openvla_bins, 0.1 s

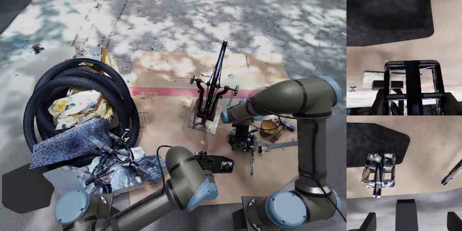R 421 223 1209, -2 97 23, 100 3 -3, 87. L 180 268 1251, -5 -39 92, -100 0 -6, 75. Camera 1313, 0 -55 -84

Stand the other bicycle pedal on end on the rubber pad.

128 128 128 128 128 128 255 133 135 132 128 129 127 101
